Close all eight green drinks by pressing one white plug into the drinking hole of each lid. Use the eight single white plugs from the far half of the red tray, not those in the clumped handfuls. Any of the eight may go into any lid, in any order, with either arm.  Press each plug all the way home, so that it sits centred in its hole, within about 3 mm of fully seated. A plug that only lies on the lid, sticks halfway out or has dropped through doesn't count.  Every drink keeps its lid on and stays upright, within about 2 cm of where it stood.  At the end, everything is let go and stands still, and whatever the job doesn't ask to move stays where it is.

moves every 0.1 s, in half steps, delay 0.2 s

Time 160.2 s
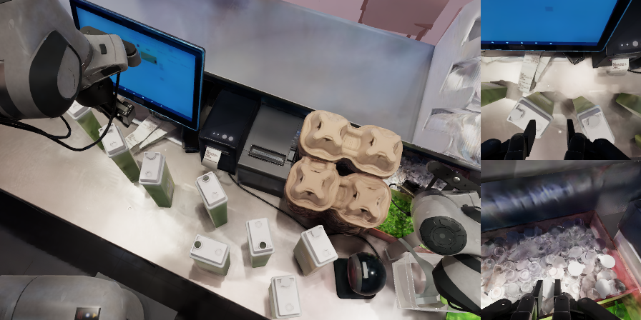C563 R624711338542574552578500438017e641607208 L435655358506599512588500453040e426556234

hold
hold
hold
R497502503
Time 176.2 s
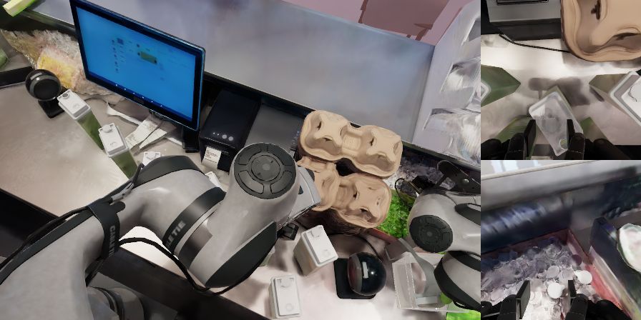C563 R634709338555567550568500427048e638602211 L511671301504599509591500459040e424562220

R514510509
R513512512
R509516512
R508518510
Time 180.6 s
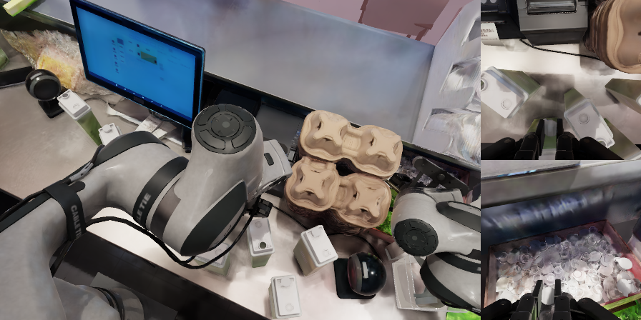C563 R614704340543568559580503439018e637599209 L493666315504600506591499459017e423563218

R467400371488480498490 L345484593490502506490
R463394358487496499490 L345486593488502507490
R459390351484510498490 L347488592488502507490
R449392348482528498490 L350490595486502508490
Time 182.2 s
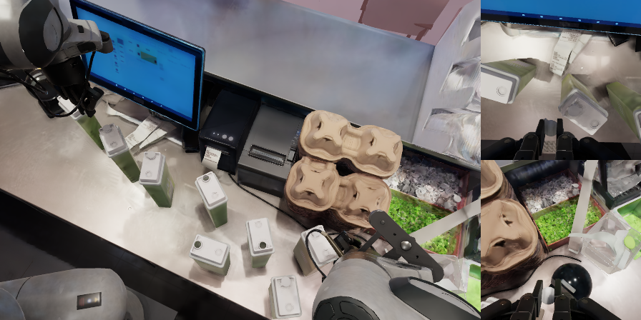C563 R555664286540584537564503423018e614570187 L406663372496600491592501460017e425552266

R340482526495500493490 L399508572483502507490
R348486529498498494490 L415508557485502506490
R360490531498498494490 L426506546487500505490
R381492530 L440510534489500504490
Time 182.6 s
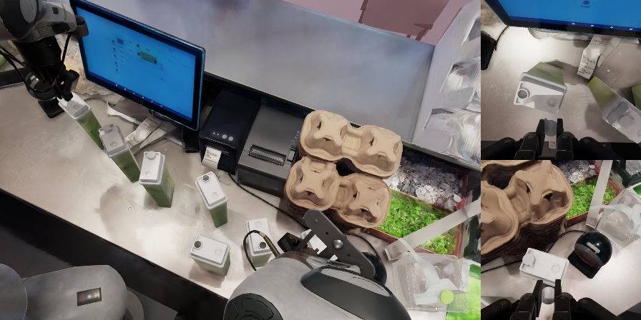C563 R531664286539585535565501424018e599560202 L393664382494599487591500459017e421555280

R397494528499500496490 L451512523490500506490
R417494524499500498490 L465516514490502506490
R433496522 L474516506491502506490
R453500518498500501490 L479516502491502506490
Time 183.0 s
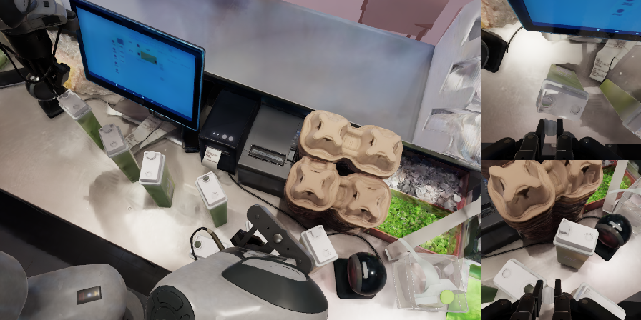C563 R512665288539585535567500425018e579554208 L387666387494599486591499459017e418557287

R469502514 L478514500493502505490
R484504513 L479508502493502505490
R493506509 L479504502493500505490
R498502507 L479502502496500506490
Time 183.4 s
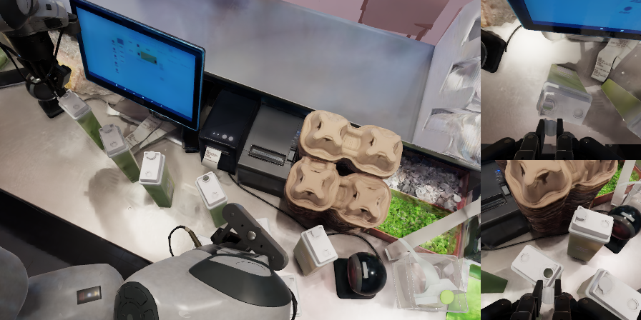C563 R507668289539585535567500426018e572553209 L387668387495599485591499459017e418557288

R500500506 L479500502496500506490
R500496504 L479500502496500506490
R499492503 L482500503495500504490
R501490502 L490502502
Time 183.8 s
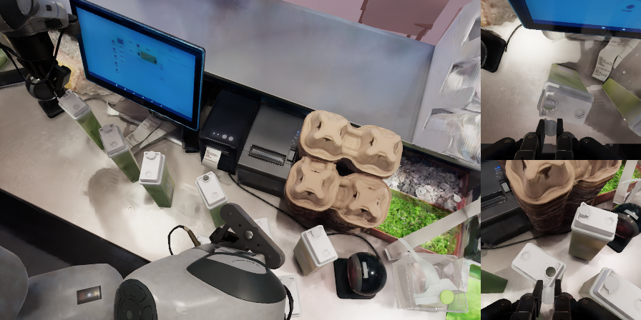C563 R507670290539585535567500426018e569553209 L386668387493599484591500459017e418558289

R501488502
R501486502
R501486502 L504498499
R500488500 L504496499
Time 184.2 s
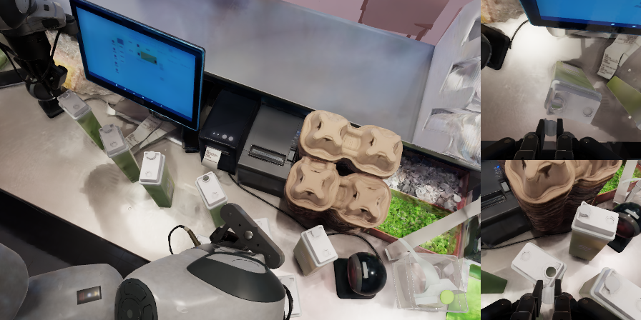C563 R507670290539585535566500425018e569553209 L384669387492598483591500459017e417558290

R501490497 L501496497
R503492497
R505494496
R507496495
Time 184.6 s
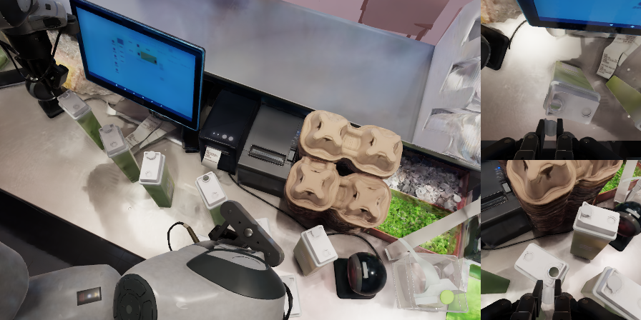C563 R506669291538586535566501425018e569553209 L384668387492598482591500459017e417558291

R507498495
R505498496
R505500496
hold
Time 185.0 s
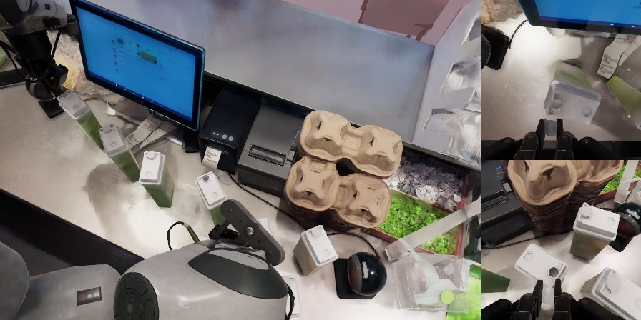C563 R507668290538586534567500425018e570553209 L384668387492598482591500459017e417558291

hold
hold
hold
hold
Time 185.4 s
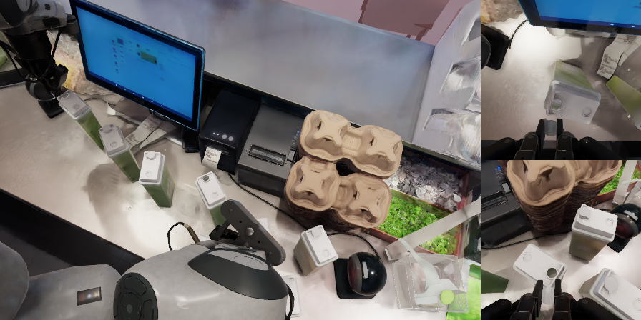C563 R507668290539586534567500425018e570553209 L384668387492598482591500459017e417558291

hold
hold
hold
L503502497
L503502497
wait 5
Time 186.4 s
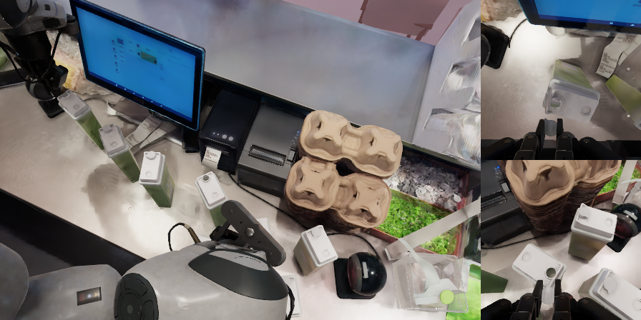C563 R507668290539586534567500425018e570553209 L385668387492598482591500459017e418558290

R511504513 L506504510
R524506523 L511506517
R534508532 L516508524
R539508539 L516512530
R531506535 L511512528
R517506528 L504512526
R505504519503494503490 L499510524
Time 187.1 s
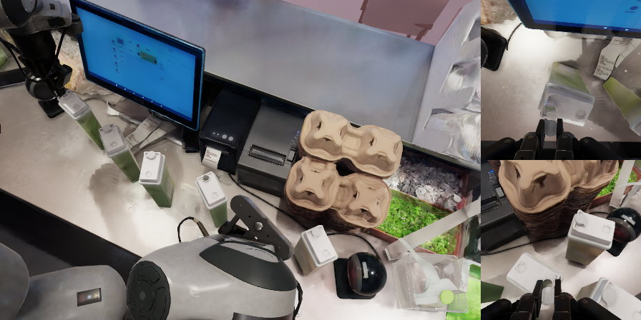C563 R512669293541585533565498424018e571553210 L387668388492598482591500459017e418558291

R500504515503494503490 L497510525
R498504516503494503490 L495508521
R497504514503494503490 L498508516
R498504516503496503490 L499504509
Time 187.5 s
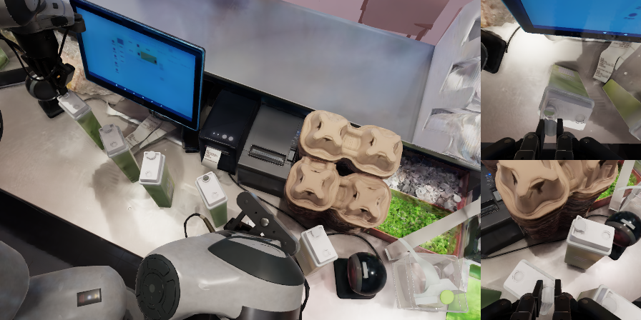C563 R513669293541585533565498424018e572553210 L387669390492598482591500459017e418559292

R499504513
R499502509
R500502504 L500496496
L500496496
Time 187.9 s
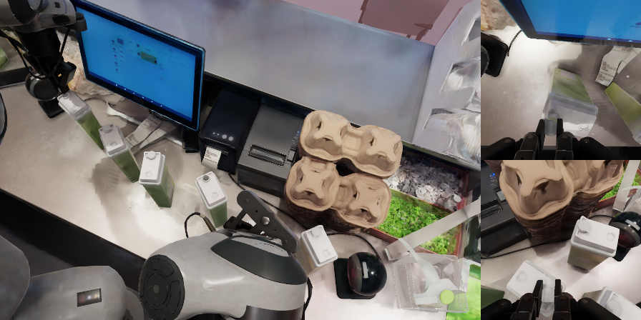C563 R513670295539586534566500425018e572553210 L387670391492598482591500459017e417560294

L500498496
L500498496
L500498496
L502498495
L502498495
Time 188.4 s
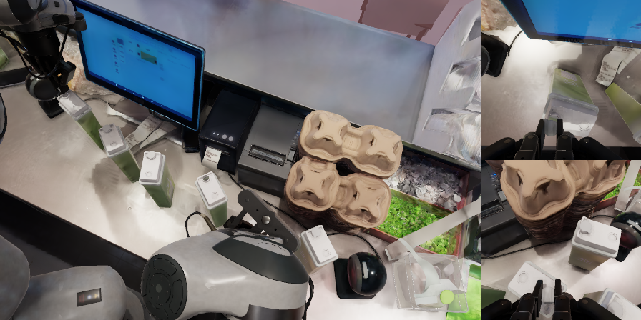C563 R513670295538586534566500425018e572553210 L387670391492598482591500459017e417560294

L502498495
L502498495
L502498495
L502498495
L502500495
L502500495
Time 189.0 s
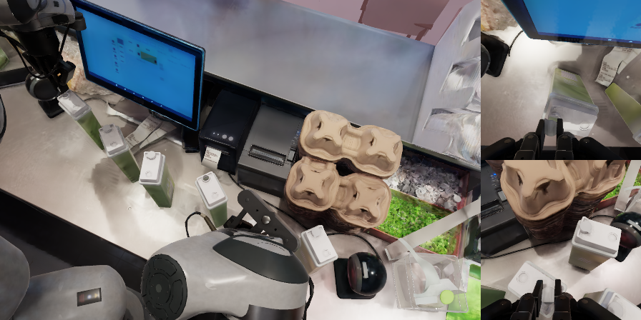C563 R513670295539586534566500425018e572553210 L387670391492598482591500459017e417560294

L500502496
hold
hold
hold
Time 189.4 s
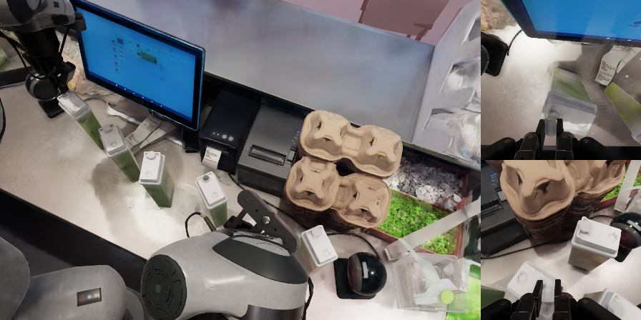C563 R513670295539585534566500425018e572553210 L387670391492598482591500459017e418560293

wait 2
R499502503 L499504503
R499508503 L500510504
R499512503 L500514504
R499516503 L500518504
R501518502 L500520506
R501518502 L499520509
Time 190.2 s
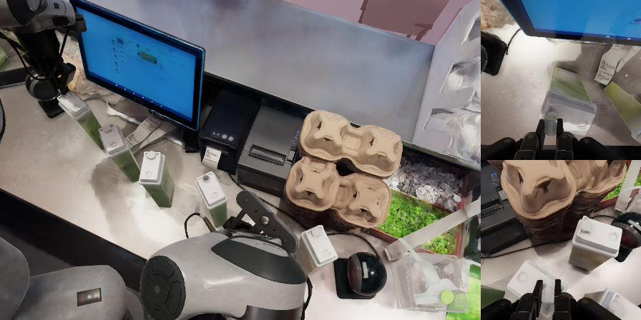C563 R513671295539585535567500426018e571553210 L387671390492598482591499459017e418560293

R503516503 L500520511
R506514504 L501520514
R508512503 L500518515
R508510503 L500516517
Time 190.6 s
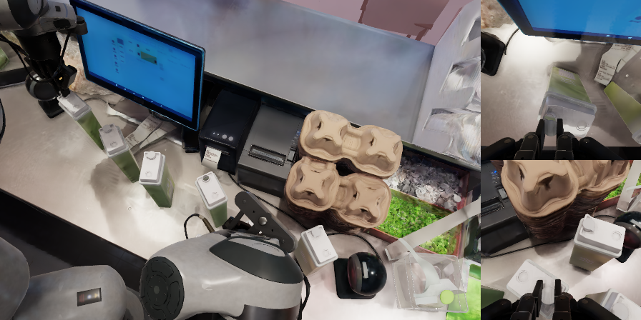C563 R513672296539585535567499426018e569553210 L388672390493598482591499459017e418560293

R504508500 L500516515
R504506499 L499514513
R504506499499500503517 L497512514501500502517
R504506499499500503517 L497512514501500502517
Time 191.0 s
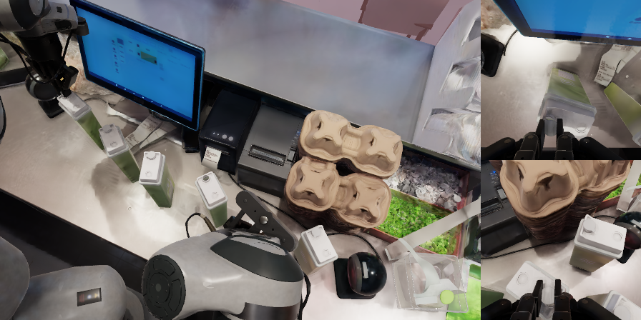C563 R513673296540585535567499426018e568553210 L388672390493598482591499459017e417560294

R504506499499500503517 L498512512501500502517
R501504497499500503509 L497508510500500500508
L497504508
L498498505
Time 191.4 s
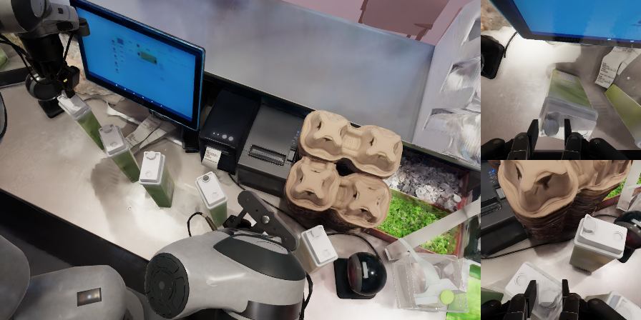C563 R514674296539586534566500425035e568553210 L388674391493598483591500459034e417560295

R499498496 L498496505
R499498496 L498494501
R499498496 L497496499
R499498496
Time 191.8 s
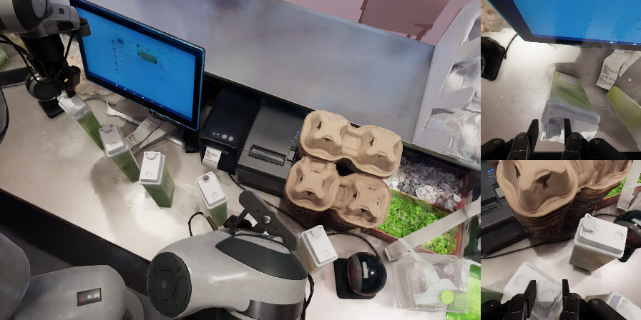C563 R514674296539586534567500425034e568553210 L388674392492598483591500459034e417561295

L500500496
L500500496
R502494499 L500494496
R502490499 L500488496
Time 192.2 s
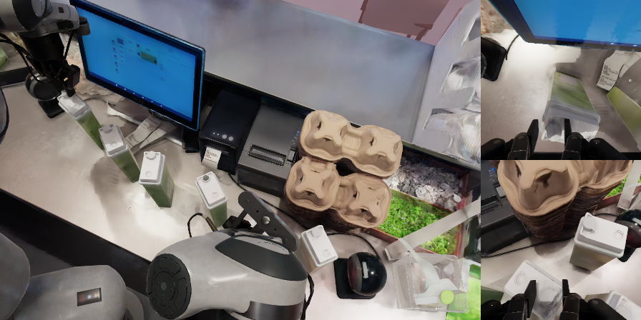C563 R513674296538586534567500426034e569553210 L388674392492598483591500459034e417561295

R499482498497502503500 L499482492
R498478494493502505500 L498474490
R497474493488502509500 L497470486
R497472488484500513500 L495466483
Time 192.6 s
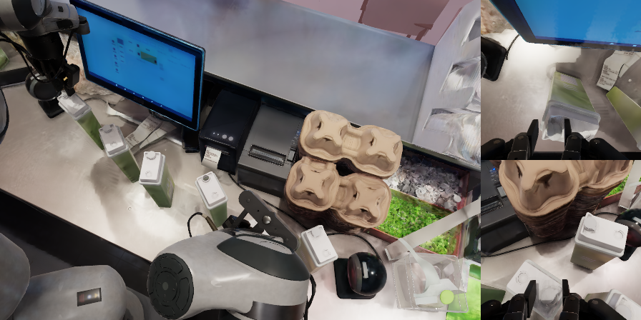C563 R513672296536587534567502426034e571553210 L387673392492598483591500459034e417561295

R497474488483500511500 L497468482
R498476490483500511500 L499470481
R501484491487500505466 L500478483498500501466
R502490493490500502466 L500486485498502501466
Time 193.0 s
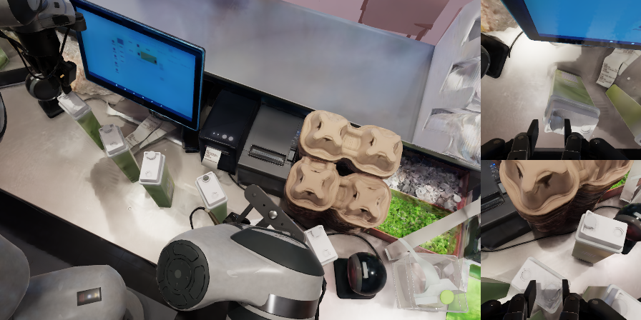C563 R512670295530590530566503425034e576554210 L387670392492598483591500459034e417560294

R502498493490500497469 L501494487498502501469
R502504493492500497478 L502500488500502500480
R502512493492500497487 L502508488500502500490
R502520495494500496500 L502516488
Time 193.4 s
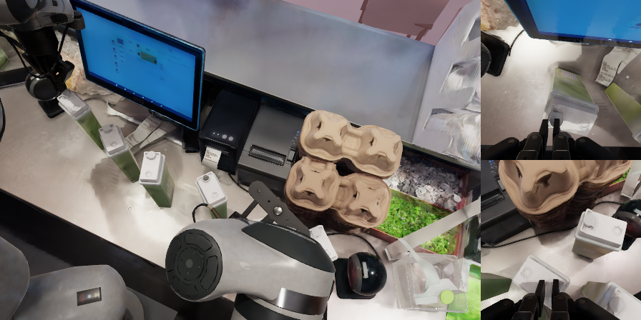C563 R512669295528592529566503425004e579554210 L387669391492598483591500460001e417560294

R500524496494500496500 L500522489
R499528498494500496500 L501526491
R497530499 L500528494
R497532497 L500530496
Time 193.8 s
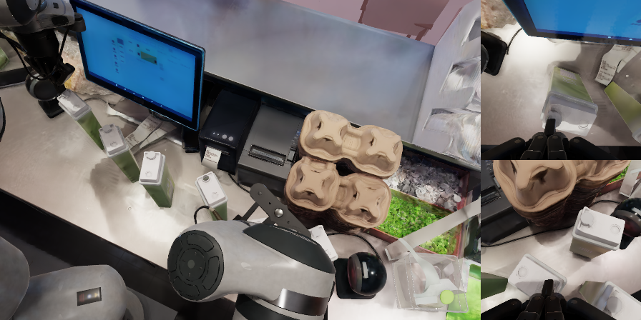C563 R513671294528592528566502425000e578554210 L387671390493598482591499460000e417560294

R497526497 L500524496
R497522497 L500520496
R497516499 L499516496
R497516499 L499516496
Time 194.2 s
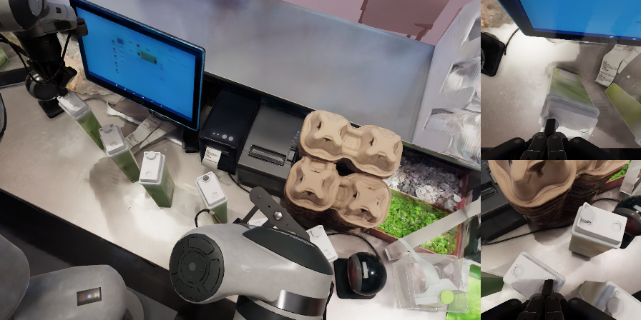C563 R513673294528592527567501426000e577554210 L387673390493598482591499459000e417560295

R496506501 L499504496
R496496506 L499494496
R496486506497500499534 L499484496503500501534
R496476506497500497534 L499474496501500502534
R498468505497500497532 L499468496501500502531
R499462503497500497523 L499462496501500502521
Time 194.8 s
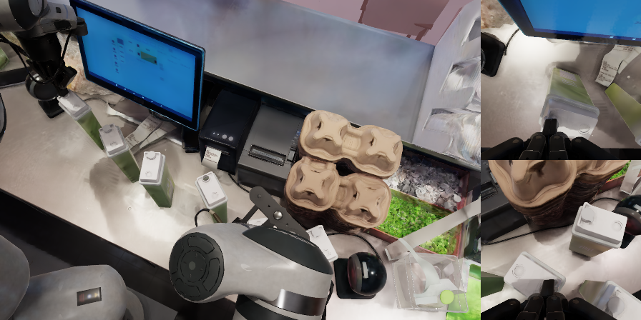C563 R512673294528592527567502425012e577554210 L387673390493598482591499459013e417560294

R501466502497500497514 L500466494500500500512
R501470497496500495505 L499470492
R503476497496500495500 L500478489
R504480494496500495500 L500482489
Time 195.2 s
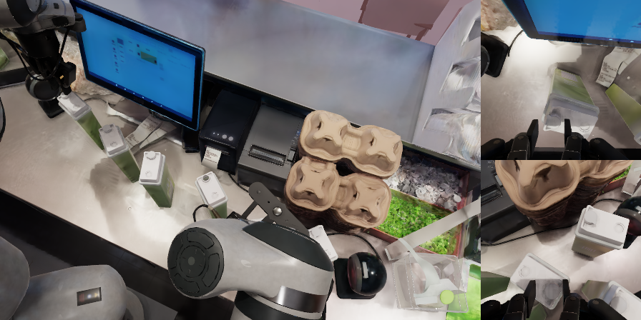C563 R512671295527592528567503425035e578554210 L387670391492598483591500459034e417560294

R504480494496500495500 L502484488
R504480494496500495500 L502484488
R503482497 L501484491
R503488501 L502488495
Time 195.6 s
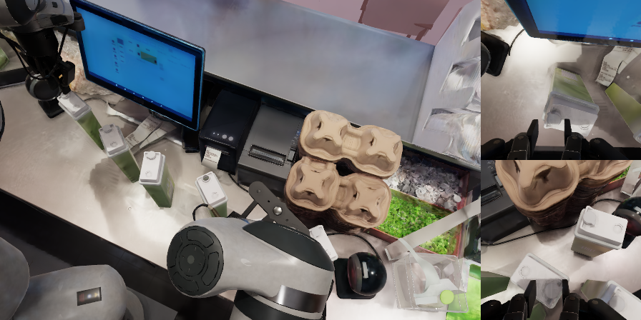C563 R512670294528592527567501425034e578554210 L387670391492598482592500460034e417559293

R505496502 L501492497
R505500502
R504502500
R503502501 L500504500
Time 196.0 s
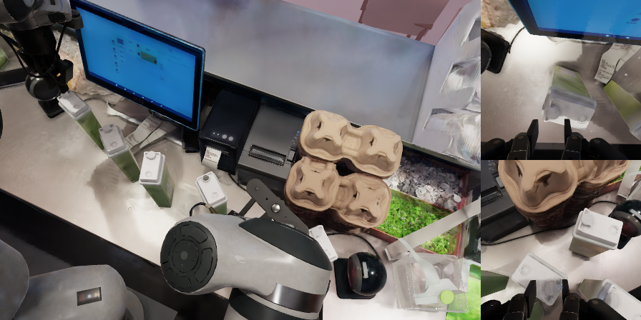C563 R512668294529592526567500426034e578554210 L387667390492598482592500460034e418559292

L500504500
L500504500
L500504500
L500504500
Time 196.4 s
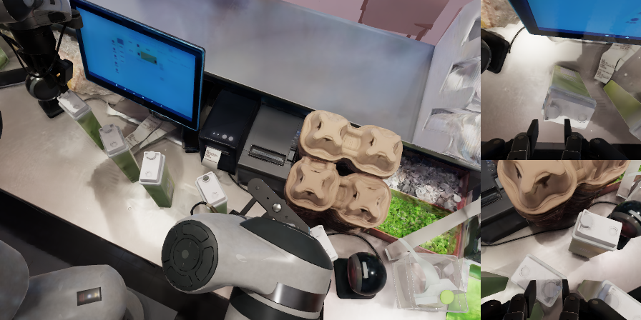C563 R512668294529592526566500425034e578554210 L387667390492598482592500460034e418559292

L500504500
L500504500
L500504500
hold
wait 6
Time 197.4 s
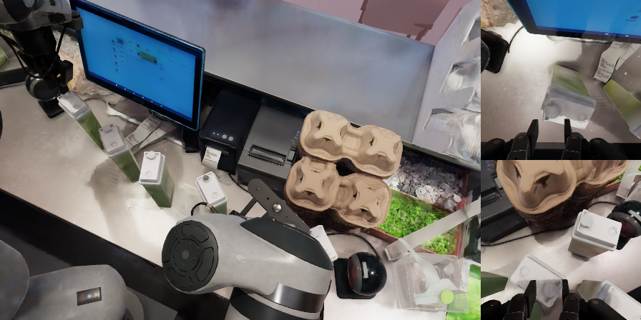C563 R512668294529592526567500425034e578554210 L387668390492598482591500459034e418559292

R504488500 L501482504501500502540
R513472499502500499500 L499466503501500502540
R539468495503502497500 L484442498501500502540
R565466492504502494500 L470422488500500500540
R599468489508504493500 L456416481500500500533
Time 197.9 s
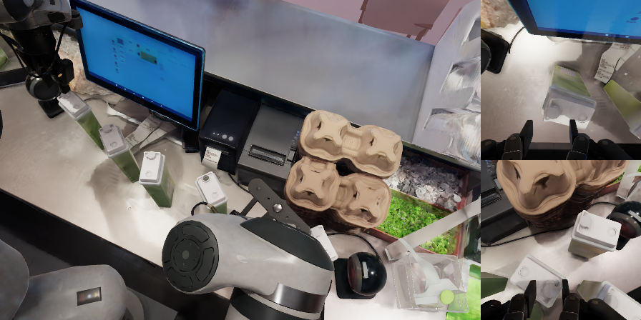C563 R513667294530592526566499425034e580554209 L386666390492598482591500459056e417559291

R625474483510504492500 L447418474500500500524
R649478476512504491500 L454432475500500500514
R664480470514506492500 L463448478498500501505
R674482466516506492500 L481466484
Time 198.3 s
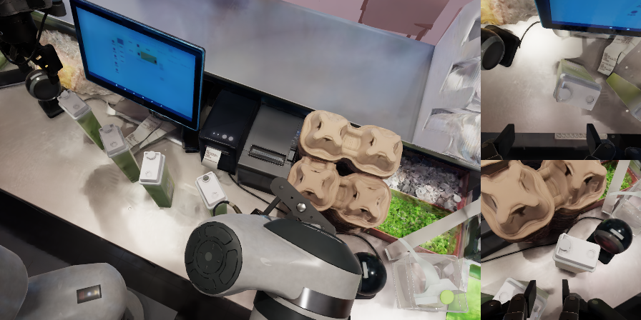C563 R529664294537589527564496423034e590556204 L379656388492598483591500459089e417558289

R677482465517506493500 L492478490
R678484467519504493500 L497486493
R680486470518502491500 L500488494
R674500488516496492500 L500488494
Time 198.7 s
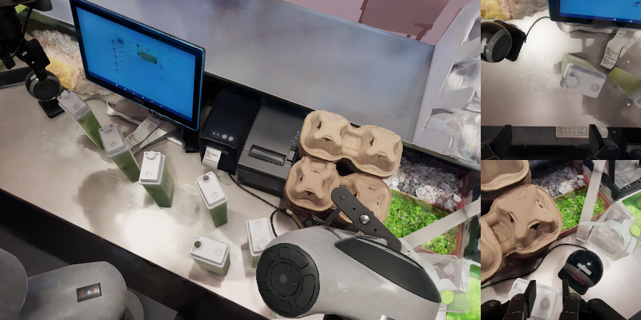C563 R556662290545584529560496420034e605564191 L377653387493598483591500459089e417557287

R666514506515492494500 L498488494
R649538536512484497500 L499488496
R631558560509478501500 L499490496
R605576586506474504500 L499494496
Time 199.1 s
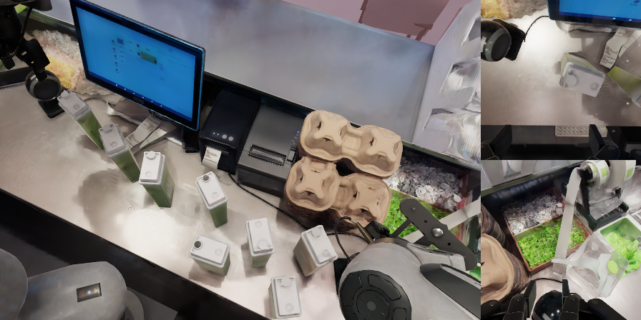C563 R584663291551579535559497420034e615573175 L377653387493598482591499459089e417557287

R589586601504472505500 L499496498
R576592618500474504500
R569596632497476503500
R558590638497478499500
